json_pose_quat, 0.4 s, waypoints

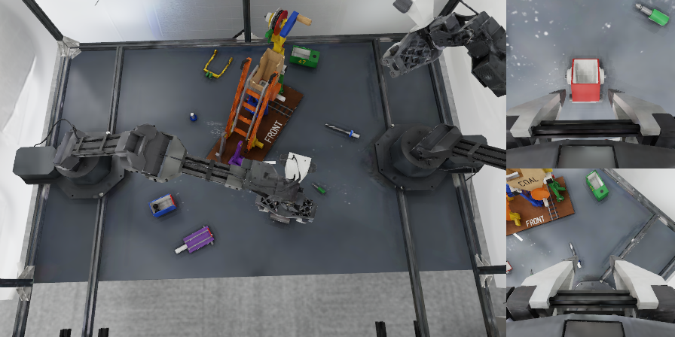R 154 -332 299, 38 33 -86, 66 -75 0, 45. L -151 -84 43, 1 0 -100, -31 -95 0, 61. Camera -319 -13 968, 30 1 -95, -2 -100 -1
{"right": {"position": [0.154, -0.332, 0.299], "rotation": [0.090, -0.904, -0.339, -0.244], "gripper": 0.045}, "left": {"position": [-0.151, -0.084, 0.043], "rotation": [0.000, 0.987, -0.158, 0.003], "gripper": 0.061}}

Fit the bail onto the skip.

{"right": {"gripper": 0.046}, "left": {"position": [-0.152, -0.083, 0.030], "rotation": [-0.003, 0.987, -0.158, 0.003], "gripper": 0.062}}
